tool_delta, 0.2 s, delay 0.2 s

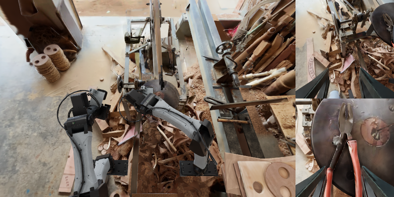R 6 779 398, 7 84 53, 100 -6 -4, 56. L -214 696 349, 19 72 67, 96 -1 -27, 50. Camera 923, 1 87 49, 100 -1 0

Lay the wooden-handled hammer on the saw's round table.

R477540452495508525501 L500500500500500500501
